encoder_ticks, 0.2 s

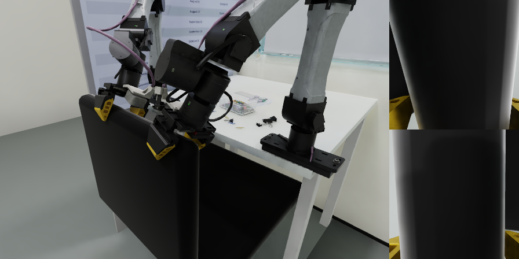R joints 161 87 50 -28 12 70, -308 -167 81, -32 34 -88, 94 3 -33, 70. L joints -136 98 62 -26 13 -49, -314 59 88, -48 -16 -86, -88 4 48, 75. Camera -556 -500 330, 62 66 -43, 73 -69 0
3880,3040,2615,1734,2190,2840,70,499,3166,2752,1756,2192,1489,75

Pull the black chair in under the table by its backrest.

3837,3010,2591,1700,2246,2896,32,538,3111,2714,1694,2233,1579,64
